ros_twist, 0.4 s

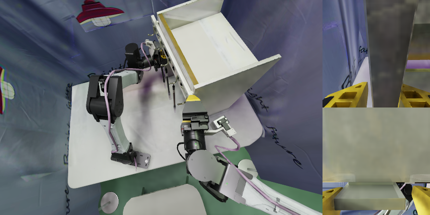R 207 -16 345, 97 23 0, 0 -2 -100, 76. L 518 126 185, 54 -84 -8, -84 -54 0, 25. Camera 49 -4 734, 32 18 -93, 22 -97 -11

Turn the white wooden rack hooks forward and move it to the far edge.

right_twist: {linear: {x: -0.001, y: -0.001, z: 0.005}, angular: {x: 0.02, y: 0.00, z: 0.01}}
right_gripper: {position: 0.058}
left_twist: {linear: {x: -0.001, y: -0.001, z: -0.002}, angular: {x: 0.00, y: 0.00, z: -0.01}}
left_gripper: {position: 0.007}
